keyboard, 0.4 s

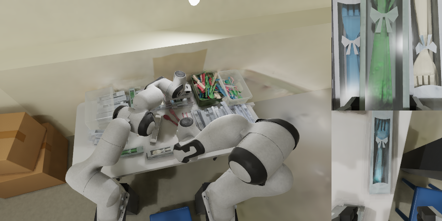R 107 1040 397, 6 99 -13, 40 -15 -90, 62. L 77 1110 824, -1 100 0, 99 1 17, 37. Camera 1148, -1 84 55, 100 2 0

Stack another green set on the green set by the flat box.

R> x1 L> a9 r66 s21 q2 x37
